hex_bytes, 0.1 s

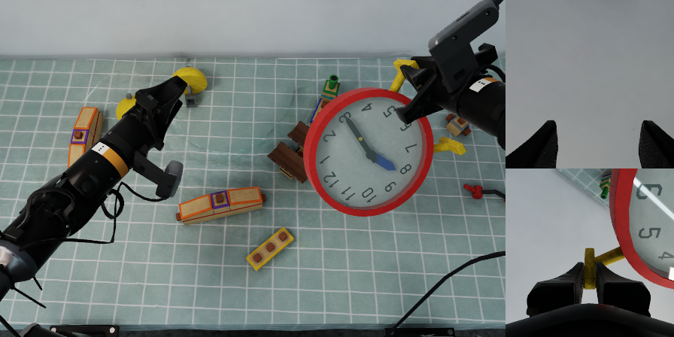R 232 529 389, -30 58 76, -80 29 -53, 12. L -116 554 358, 54 15 83, -29 96 2, 45. Camera 852, 0 92 40, 100 0 0

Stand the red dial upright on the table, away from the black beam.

74B8237AB82D7407D4FFF88578F83588C8A393E8BD
